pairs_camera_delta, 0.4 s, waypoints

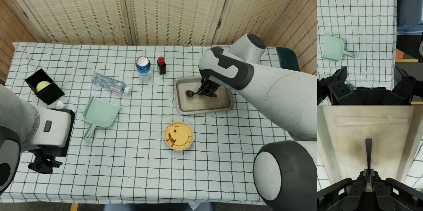R 186 -62 908, -33 40 85, 11 91 -39, 6. L -252 105 548, 2 38 93, -6 92 -38, 85. Camera 858, -1 -39 -92

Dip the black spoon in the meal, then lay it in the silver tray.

R: position x=-1 y=+3 z=+18 rotation rx=+0.3 ry=+0.2 rz=+0.5 grip=-5 | L: position x=+0 y=+0 z=+0
